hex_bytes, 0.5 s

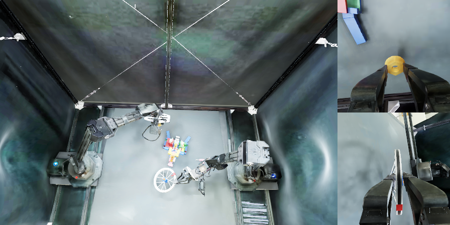R 68 1171 130, -84 30 -46, -40 -90 15, 9. L -31 1207 493, 5 100 -2, -99 5 13, 23. Camera 1269, 2 90 43, 100 -3 0

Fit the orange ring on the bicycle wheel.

800800800800800800FFFB5C80473B8BB8257EAFFF
